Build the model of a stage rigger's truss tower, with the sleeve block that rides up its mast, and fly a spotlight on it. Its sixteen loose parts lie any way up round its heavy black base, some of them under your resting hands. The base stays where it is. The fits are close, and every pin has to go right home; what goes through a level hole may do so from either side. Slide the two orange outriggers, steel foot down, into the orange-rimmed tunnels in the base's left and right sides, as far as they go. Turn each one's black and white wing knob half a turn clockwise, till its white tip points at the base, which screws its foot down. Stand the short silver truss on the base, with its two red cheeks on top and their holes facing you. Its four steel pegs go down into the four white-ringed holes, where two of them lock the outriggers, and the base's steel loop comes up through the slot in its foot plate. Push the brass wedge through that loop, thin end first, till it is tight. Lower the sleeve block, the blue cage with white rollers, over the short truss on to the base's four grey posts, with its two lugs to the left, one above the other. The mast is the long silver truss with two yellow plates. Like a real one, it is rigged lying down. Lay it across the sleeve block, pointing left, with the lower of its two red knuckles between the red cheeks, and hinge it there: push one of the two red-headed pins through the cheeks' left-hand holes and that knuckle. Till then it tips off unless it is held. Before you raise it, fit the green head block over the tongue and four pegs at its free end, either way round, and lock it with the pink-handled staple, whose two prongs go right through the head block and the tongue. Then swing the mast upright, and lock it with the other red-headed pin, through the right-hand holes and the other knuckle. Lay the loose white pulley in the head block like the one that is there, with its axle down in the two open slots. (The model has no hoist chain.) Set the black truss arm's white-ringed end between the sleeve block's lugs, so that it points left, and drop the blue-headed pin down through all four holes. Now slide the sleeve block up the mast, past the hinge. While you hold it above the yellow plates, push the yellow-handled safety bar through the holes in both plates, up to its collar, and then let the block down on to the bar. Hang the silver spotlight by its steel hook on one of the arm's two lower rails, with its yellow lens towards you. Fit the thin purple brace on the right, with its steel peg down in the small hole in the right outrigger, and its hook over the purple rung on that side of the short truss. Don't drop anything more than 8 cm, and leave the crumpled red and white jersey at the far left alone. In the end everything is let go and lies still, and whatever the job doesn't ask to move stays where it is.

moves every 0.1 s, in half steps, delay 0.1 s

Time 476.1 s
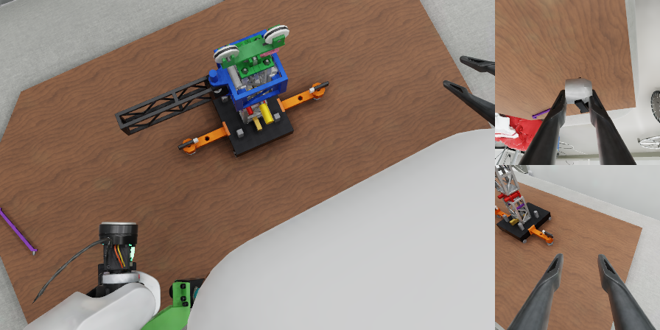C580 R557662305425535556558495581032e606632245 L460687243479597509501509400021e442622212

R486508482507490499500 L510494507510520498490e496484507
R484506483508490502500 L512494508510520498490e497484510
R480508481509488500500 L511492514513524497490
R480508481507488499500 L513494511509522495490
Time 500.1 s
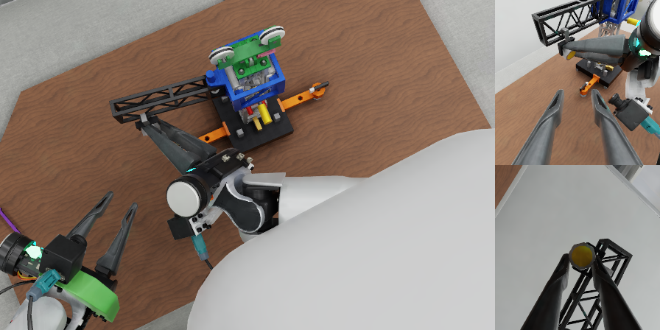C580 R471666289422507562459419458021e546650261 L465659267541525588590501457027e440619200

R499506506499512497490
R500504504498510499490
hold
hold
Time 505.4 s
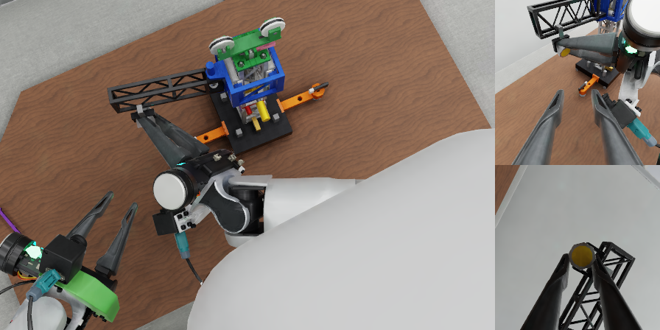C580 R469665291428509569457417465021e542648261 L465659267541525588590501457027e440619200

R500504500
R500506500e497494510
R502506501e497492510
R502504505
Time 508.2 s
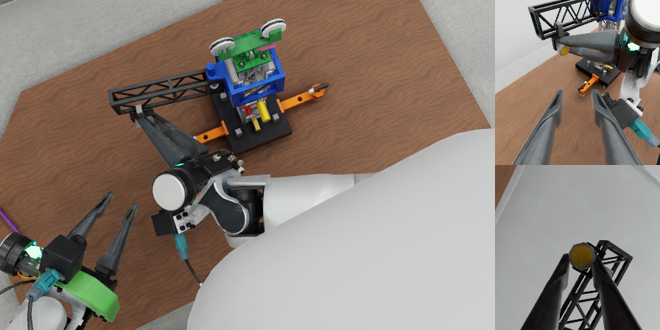C580 R469664291428508569457417465021e542647263 L465659267541525588590501457027e440619200

R503502490
R503500488
R503502488
R507502495
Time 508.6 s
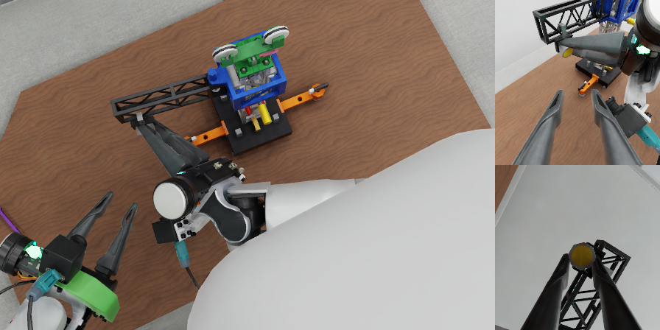C580 R470664289428508569457417466021e543648262 L465659267541525588590501457027e440619200

R510502498500498500490
R509504500
R507504499498496499490
R508504497e509496513
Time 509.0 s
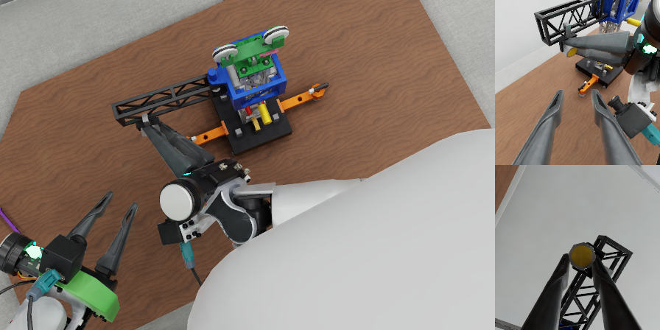C580 R471664288428508569457417465021e545649263 L465659267541525588590501457027e440619200

R508504497e507496512
R506500501
R506502501501498498490
R507502499
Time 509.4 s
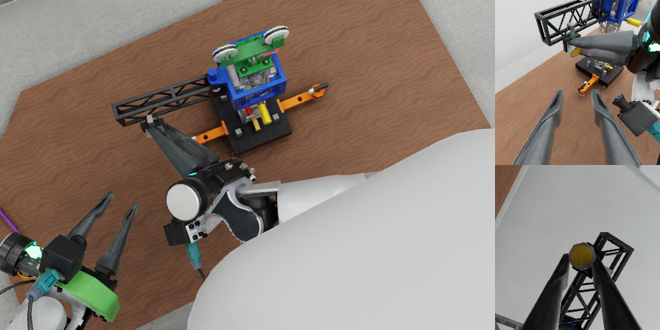C580 R473664288427509568458416465021e546648264 L465659267541525588590501457027e440619200

R505502498
R505504498
R505504498498498499490
R507504499
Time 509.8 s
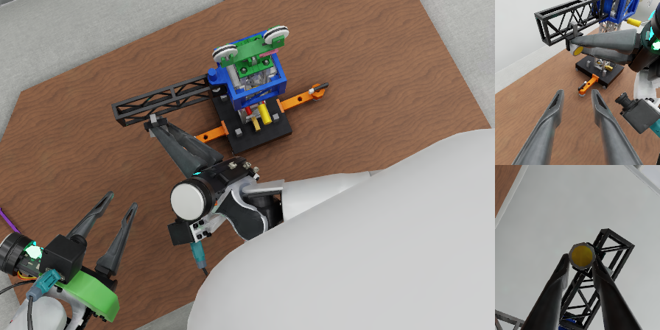C580 R473664288426509567458417464021e548648265 L465659267541525588590501457027e440619200

R507504499501496498490
R508504497
R505502498
R503504499
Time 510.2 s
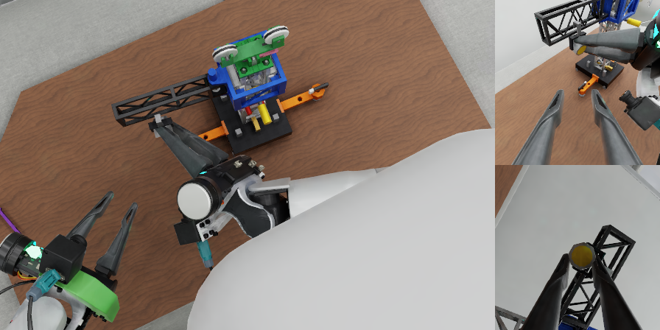C580 R475664288425508566458417463021e549648266 L465659267541525588590501457027e440619200

R501504498
R501504498
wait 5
R502502501501496498490
R505504503
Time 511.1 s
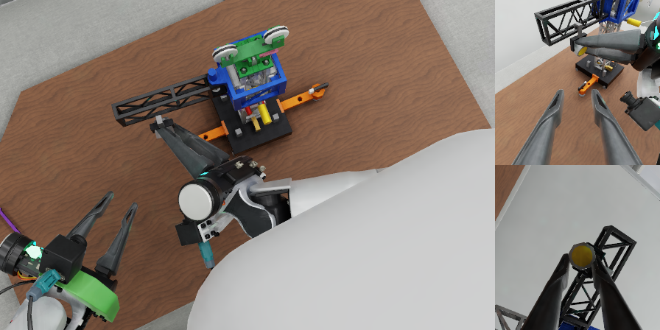C580 R475665288425509565458417463021e550648266 L465659267541525588590501457027e440619200

R503500504503498499490
R503502504503496499490
R503502504504494497490
R505502504504496497490
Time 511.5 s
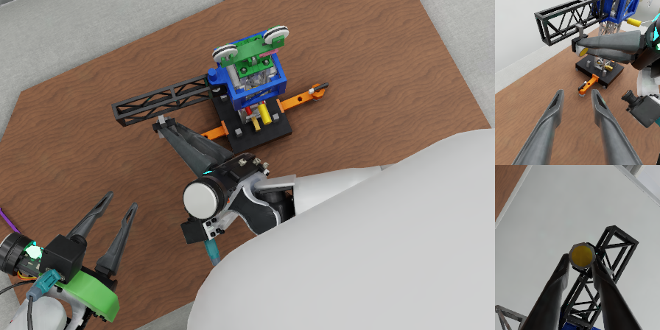C580 R476665289423509564458418461021e551648267 L465659267541525588590501457027e440619200

R500500504
R497500505
R497498505
R497498505
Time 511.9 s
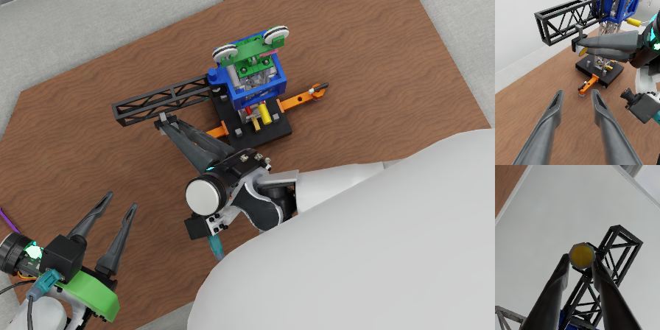C580 R476666290423509563458419460021e551648267 L465659267541525588590501457027e440619200

R497498505
R497498505
R497498505
R497500505
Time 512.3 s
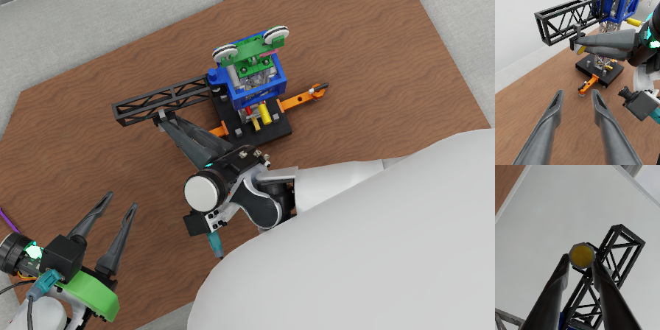C580 R476666291423509563458419459021e551648268 L465659267541525588590501457027e440619200

R497500505
R498498504
hold
hold
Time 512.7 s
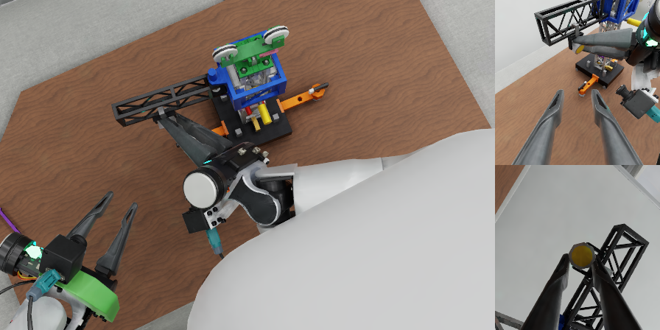C580 R475666291423509563458419459021e550647268 L465659267541525588590501457027e440619200

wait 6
R500502500
hold
hold
R500502500
R500504500
R500506500
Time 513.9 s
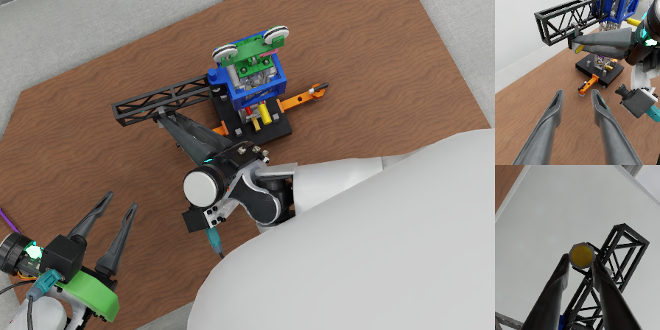C580 R475666292423509563458419459021e550647268 L465659267541525588590501457027e440619200

R501506498
R501506498
R501506498
R500506500
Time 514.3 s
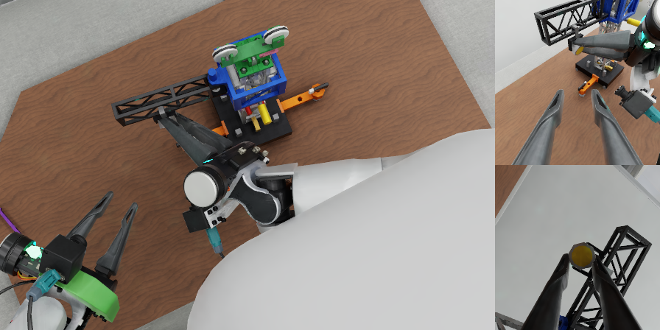C580 R475667292423509563458419459021e550647268 L465659267541525588590501457027e440619200

R500506500
hold
hold
hold
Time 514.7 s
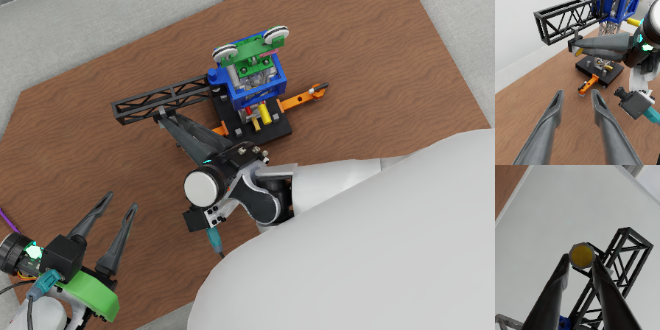C580 R475667292423509563458419459021e550647267 L465659267541525588590501457027e440619200

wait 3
R500500500500500500514
R500500500500500500510
R500500500500500500508
hold
hold
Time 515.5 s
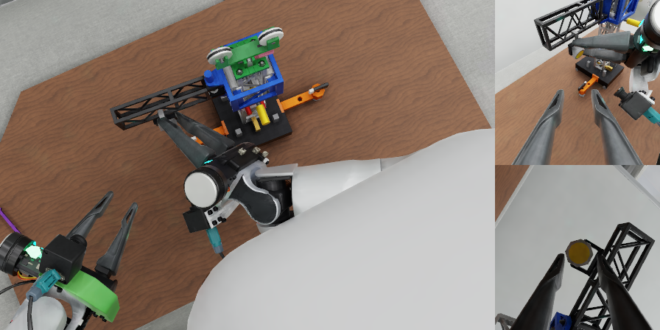C580 R475668292423509563458419459030e550647267 L465659267541525588590501457027e440619200

hold
R504498495
R509498491
R512500495
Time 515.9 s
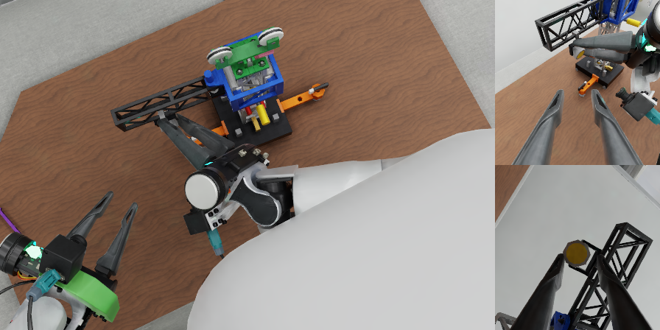C580 R476667291422509562458419459030e550648267 L465659267541525588590501457027e440619200

R509500495
R509500495
R509500495
R508500497
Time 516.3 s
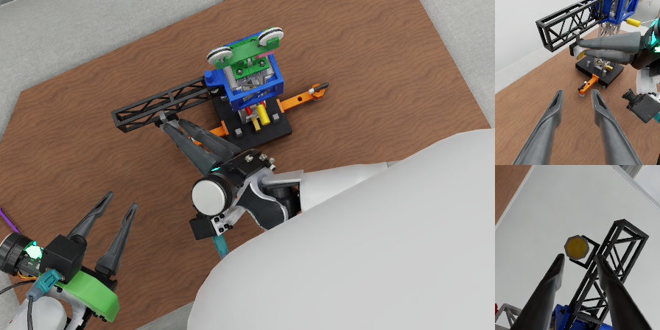C580 R477667289422509562458419459030e552648267 L465659267541525588590501457027e440619200

R508498497
R508498497
R506500496
R505500498
